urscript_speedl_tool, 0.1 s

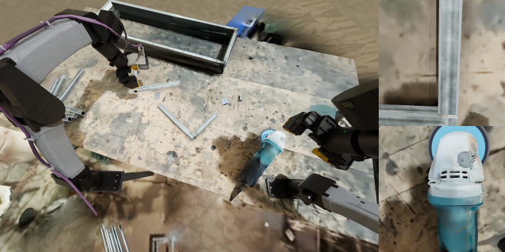R 319 352 79, 2 97 26, 74 16 -65, 92. L -259 450 401, 20 98 10, 20 6 -98, 88. Camera 549, -3 94 33, 100 3 0

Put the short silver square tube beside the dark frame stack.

speedl(in_tool([0.000, 0.000, 0.000, 0.00, 0.00, 0.00]), a=5) # right
rq_move(0) # right
speedl(in_tool([-0.026, -0.004, -0.008, 0.05, 0.00, -0.01]), a=5) # left
rq_move(1) # left
